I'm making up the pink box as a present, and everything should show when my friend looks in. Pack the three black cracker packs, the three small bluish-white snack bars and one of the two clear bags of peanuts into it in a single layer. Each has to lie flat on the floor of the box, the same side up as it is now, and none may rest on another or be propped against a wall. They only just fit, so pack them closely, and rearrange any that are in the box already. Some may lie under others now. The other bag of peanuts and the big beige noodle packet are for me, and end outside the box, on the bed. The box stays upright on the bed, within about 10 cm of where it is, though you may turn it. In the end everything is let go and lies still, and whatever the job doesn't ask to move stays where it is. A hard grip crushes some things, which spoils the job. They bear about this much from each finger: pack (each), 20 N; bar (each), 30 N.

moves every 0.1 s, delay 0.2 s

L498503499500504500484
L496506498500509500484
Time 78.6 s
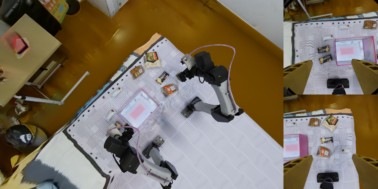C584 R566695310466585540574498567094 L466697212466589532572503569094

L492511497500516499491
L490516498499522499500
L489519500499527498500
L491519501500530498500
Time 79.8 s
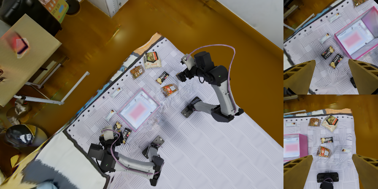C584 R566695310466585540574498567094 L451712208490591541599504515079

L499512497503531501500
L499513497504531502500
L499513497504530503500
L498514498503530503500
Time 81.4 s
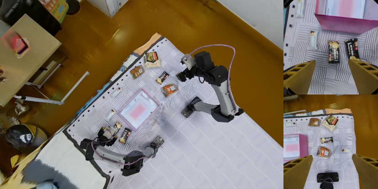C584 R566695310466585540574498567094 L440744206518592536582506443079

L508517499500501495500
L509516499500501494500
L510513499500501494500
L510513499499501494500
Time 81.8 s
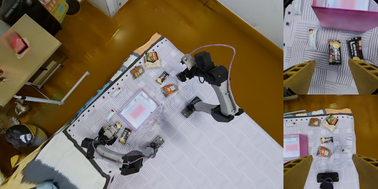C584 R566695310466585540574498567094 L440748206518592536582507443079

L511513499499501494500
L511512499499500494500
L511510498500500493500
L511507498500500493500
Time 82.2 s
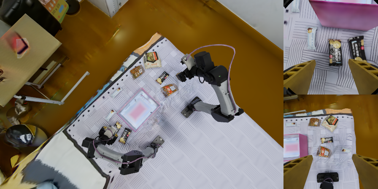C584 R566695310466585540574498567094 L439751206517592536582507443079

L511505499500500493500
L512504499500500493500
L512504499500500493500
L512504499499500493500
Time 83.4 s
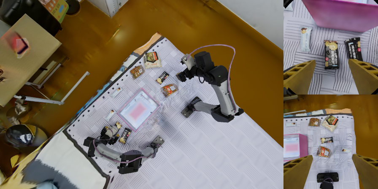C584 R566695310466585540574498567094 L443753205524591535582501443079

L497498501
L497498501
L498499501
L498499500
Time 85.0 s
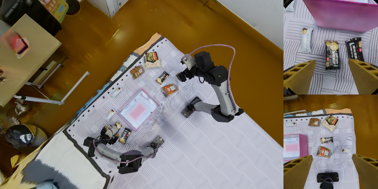C584 R566695310466585540574498567094 L443755205523591536582502443079

L498525499500500503500
L499525499
L499524499
L498521499
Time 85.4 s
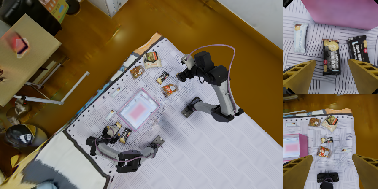C584 R566695310466585540574498567094 L443762205523591536582502443079

L499519499
L500517499
L501514499
L501514499
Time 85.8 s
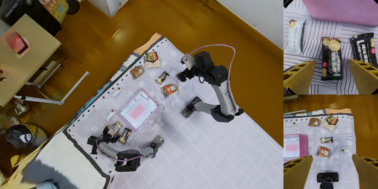C584 R566695310466585540574498567094 L442766205522591536582503443079

L502515499
L502515499
L503513498
L503510498
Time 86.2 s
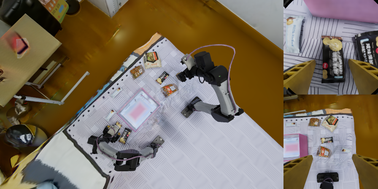C584 R566695310466585540574498567094 L442769205521591536582504443079

L504508498
L504507498
L504507498
L504507498
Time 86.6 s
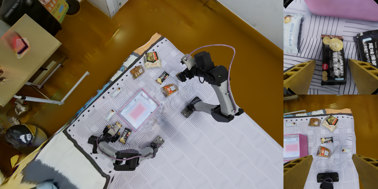C584 R566695310466585540574498567094 L441769205521591536582504443079

L503506499
L502504499
L501502499
L501502499
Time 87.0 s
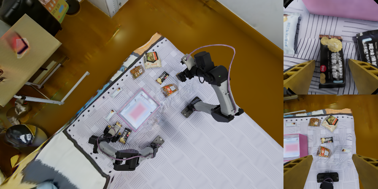C584 R566695310466585540574498567094 L442770205522591536582503443079

L501502499
L501502499
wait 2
R496503501500498500500 L501501499
R493505502500496500500 L501499499
R483513504500492500500 L501499499499500499469
R474520506500487500500 L501499499499500499469
R464527507500482501500 L503499498498500498483
R460528510500480502500 L503500497
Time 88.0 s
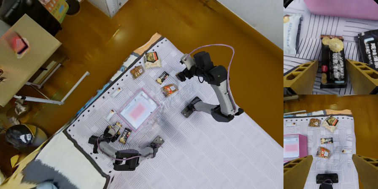C584 R564697311464585539571497570094 L442771205520591537582505443051

R462523509501481503500 L503500497
R460521509502480503500 L503499497
R459522508502479504500 L503499498
R461522507501480503500 L503499498
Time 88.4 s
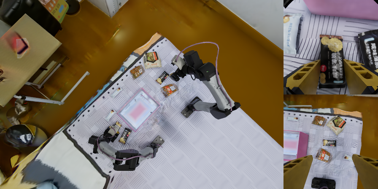C584 R554706314459585532558498581094 L442771205520591537582505443050

R460525507500479503500 L502497498
R459525507500479503500 L502494499
R461524505500479504500 L501492500
R460525505500479504500 L499483501
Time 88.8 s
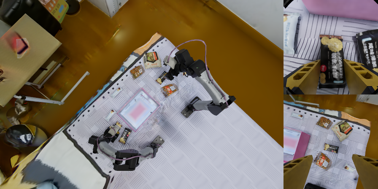C584 R543713318452584524542498591094 L443770204522591535582502443050

R460525504500478504500 L497475502
R461523503500479504500 L495470504502499503500
R460522504500478504500 L495462505503499504500
R458518506501478505500 L496455505503499504500
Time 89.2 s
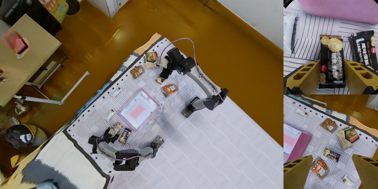C584 R533723320449585514525499597094 L444768204525591533582498442050

R459515505502479505500 L495451505504499505500
R459518504501478505500 L495443505504499506500
R460520502500478505500 L498440505504499505500
R462518503499479505500 L499441505504499504500
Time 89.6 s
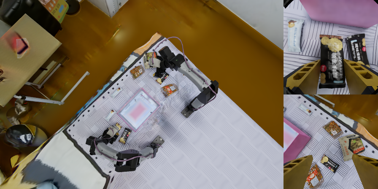C584 R522730324446584505507499600094 L443759204526591533582498442050

R462521502499478504500 L505441507503499504500
R461521500498477504500 L511441509503500503500
R464521497497478503500 L514444511503500503500
R466524495496478502500 L523453517502501502500
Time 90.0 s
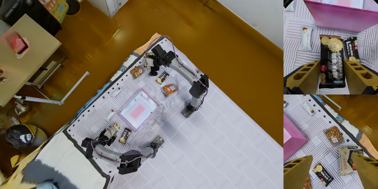C584 R510737328443582496488496599094 L442746204525591533582498443050

R468526494495478501500 L533463524502501501500
R471524493495480501500 L535471526501501500500
R476524491495481501500 L538479527500501499500
R481522488495483501500 L537485527500500497500
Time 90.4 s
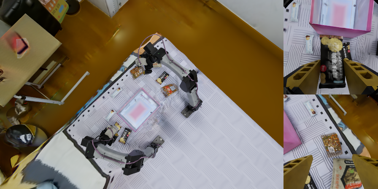C584 R498744333442581487470494595094 L449737209527591530580496440050

R483519488495484501500 L537489526500499497500
R488516487496487502500 L537489526500499497500
R492514486496489502500 L537488527500499497500
R496512484495491501500 L535487527500499498500
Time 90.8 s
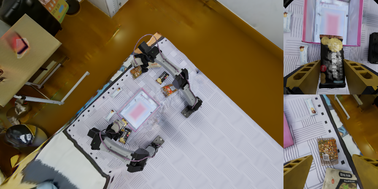C584 R491749335442579481458490590094 L461737216534591524577487438050

R497510486495494501500 L536488528500499497500
R497510487495495500500 L538489528500498497500
R499509487494496500500 L537489527501498496500
R499509488494497500500 L539488528502498496500
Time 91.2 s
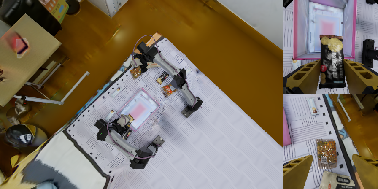C584 R490750334442579479454489588094 L472738224539590517574479437050

R500509488494497499500 L539487530503498496500
R500509488494497499500 L538487530503497496500
R500509489495498499500 L538487531504497496500
R500507492496499499500 L539488532504497496500
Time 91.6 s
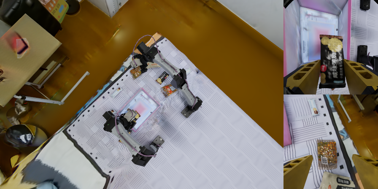C584 R490750333441578477452489587094 L483738231544589509571471436050

R501504495 L537489531504497496500
L538489533504498495500
L535491532505497495500
L531491532505497495500
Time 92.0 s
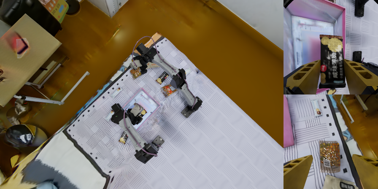C584 R490752331442577474451493587094 L495738237548588504569465436050

L522492529506497496500
L518493528506497496500
R501499501 L515493526507497496500
R500498502 L515492525507497496500
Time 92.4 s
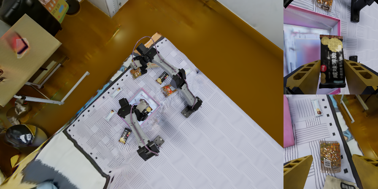C584 R490752330443577474451493587094 L503738242551586500567460438050

R500497502 L514492524508498497500
R499496503 L513491523508498497500
R499496502 L511491522509498497500
R499496502 L511491521509498497500
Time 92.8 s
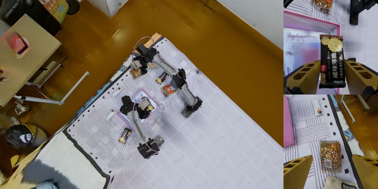C584 R490753330443578473451494587094 L507738244552585498567458439050

R499496502 L511492521509498497500
R499496502 L511492521509499497500
R499496502 L509492520509499497500
R499496502 L506491519509499497500
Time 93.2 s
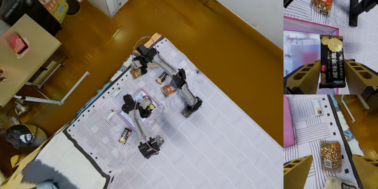C584 R490753330443578473451494587094 L509738246553585497567457439050

R500498501 L504491517509498498500
L504491517509498498500
L505491515509499498500
L505491515509499498500
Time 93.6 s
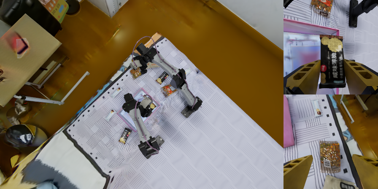C584 R490752331442577474451493587094 L509739246553585497567457440050

L504492514509499498500
L503493510507499499500
L501494506505499499500
L501495502
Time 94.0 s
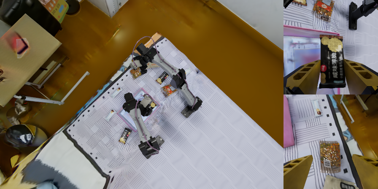C584 R490752330442577474451493587094 L510738250555584503566459438050

L500495500
R500497501 L500496499
R500497501 L500497498
R500497501 L500498498
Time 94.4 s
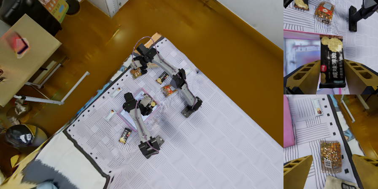C584 R490753330443578473451494587094 L510737251555583505566460437050

R499497501
R499497501
R499497501 L500502499
R499497501 L500502499
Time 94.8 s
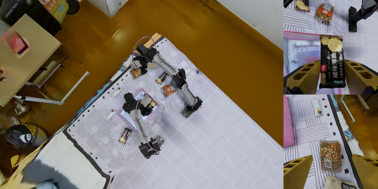C584 R490753330443578473451494587094 L510736251555583506567461437050

R499497501 L500502499
R499497501 L500501499
R499497502
R499498501 L500501499
L500502499
L499501499
L500501499
R501505499 L500505499
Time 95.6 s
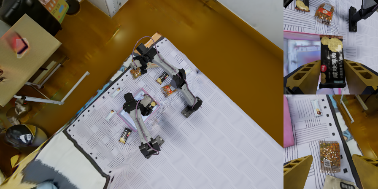C584 R490752331442577474451493587094 L510736251555583506567461437050

R502509499499500498500 L501509499
R503520498497500497500 L502521498
R503529497497500495500 L503530499
R503536496496500495500 L504538501
R503542496495500494500 L505542504502501502500
R503539496495500495500 L503535507503501502500
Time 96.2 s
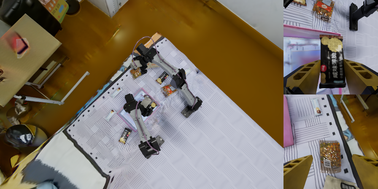C584 R490754331443578474451494587094 L512744248556583503566457438050

R502538497496500495500 L502535508503500502500
R502540496496499495500 L500535508
R503539496496499495500 L501531506
R503541495495499495500 L501529506
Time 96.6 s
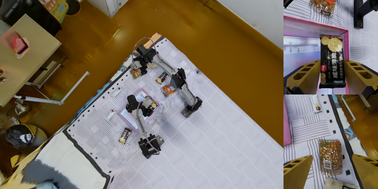C584 R490757331444578474451494587094 L514753248555583505566460437050

R503542495495499495500 L502528505
R503540495496499495500 L503526501
R503539495496499495500 L502523501
R504537495496499496500 L501520501
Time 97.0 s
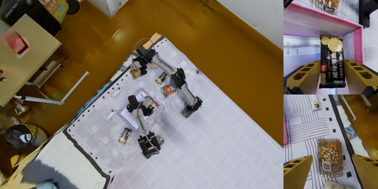C584 R490760331444579473451495587094 L514759249554584506567461437050

R503536495496499496500 L502520501
R504537494496499496500 L502520501
R503533495496499496500 L502517501
R503534494496499496500 L502517501
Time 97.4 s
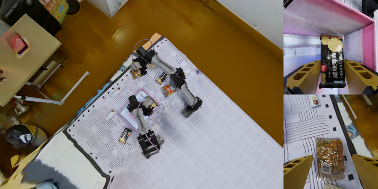C584 R490763331444579474451495587094 L514763250554584506567461437050

R503533495496499496500 L502517500
R503534494496499496500 L502517499
R504534494496499496500 L502515499
R504533493495499495500 L502512500
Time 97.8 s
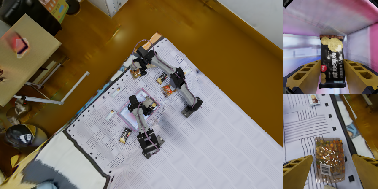C584 R490764331444579474451494587094 L514765250554584506567462437050

R505532493495499495500 L502510499
R504529493496499496500 L502510499497501499500
R503527495496499496500 L502509498497501499500
R503523495497499497500 L502509498497501499500
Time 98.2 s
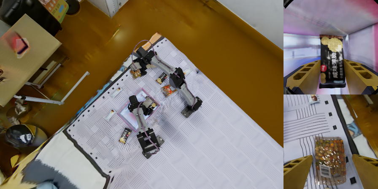C584 R490767331445579473451496587094 L514766250554584507567462436050

R502517495497499497500 L501506499
R501505497 L501503500
R500501498 L500502500
R500501498
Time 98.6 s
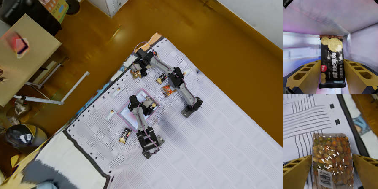C584 R491772331447580471451499587094 L515768250555584505567460437050

R500501498
R500501498
R500501498
R500501498
